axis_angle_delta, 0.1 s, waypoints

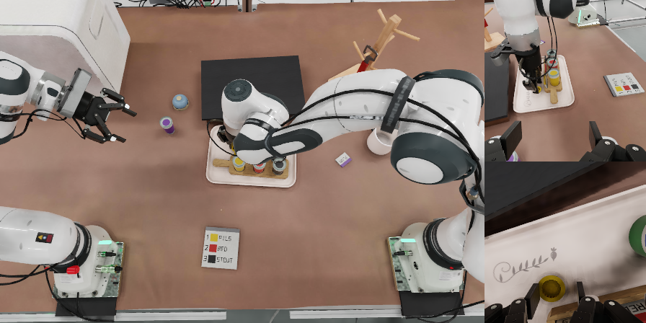R 339 51 23, -1 -1 -100, -32 -95 1, 48. L 301 348 260, -20 -76 -61, -97 25 0, 78. Camera -96 26 1037, 35 1 -94, -1 -100 -2

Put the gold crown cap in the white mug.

right position: 0.5 0.7 -0.7; rotation: 0.34 -0.78 -0.52 0.9; gripper: 4.8
left position: 0.0 0.0 0.0; rotation: 0.80 0.35 0.48 0.3; gripper: 7.8
